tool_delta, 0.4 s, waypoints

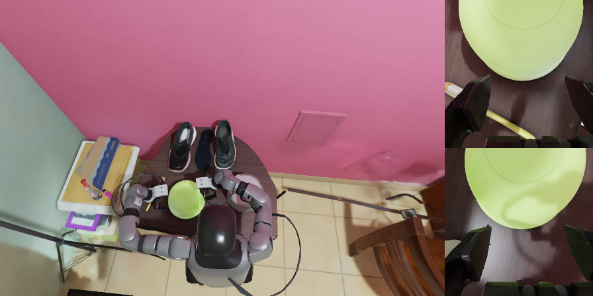R -59 1116 390, -53 85 -8, -17 -1 99, 79. L -243 1118 349, 54 84 10, 18 0 -98, 79. Camera 1205, 2 87 49, 100 -2 0

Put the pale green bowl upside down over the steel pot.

R496500510500500500501 L494498510500501500500
